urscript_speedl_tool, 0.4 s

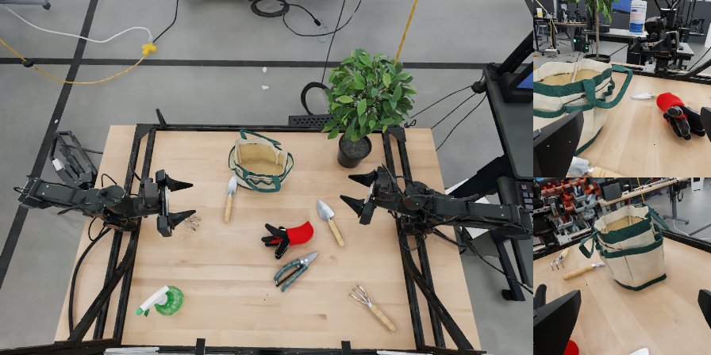R 243 861 364, -90 19 40, 44 23 87, 80. L -215 832 318, 98 6 20, 20 -10 -97, 80. Camera 1015, 0 91 42, 100 0 0

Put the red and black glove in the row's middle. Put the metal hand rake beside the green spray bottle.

speedl(in_tool([0.000, 0.000, 0.000, 0.00, 0.00, 0.00]), a=5) # right
rq_move(0) # right
speedl(in_tool([-0.116, -0.058, -0.004, 0.02, -0.93, 0.82]), a=5) # left
rq_move(0) # left
